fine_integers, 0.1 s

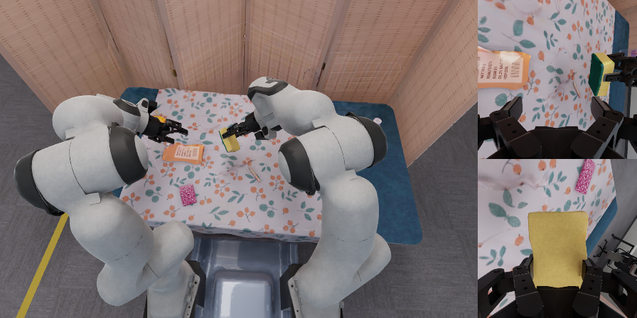R 530 70 163, -7 76 -65, -48 54 69, 53. L 493 267 198, 13 -69 -71, -2 -72 70, 85. Camera -136 12 1105, 51 2 -86, 3 -100 0
52971,6992,16345,-7274,26272,12396,5275,49283,26702,19759,23649,430,1635,8499

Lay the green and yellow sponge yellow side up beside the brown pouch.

53791,8107,13658,-8570,27661,9071,2960,48031,27900,19359,25983,1806,1075,8480
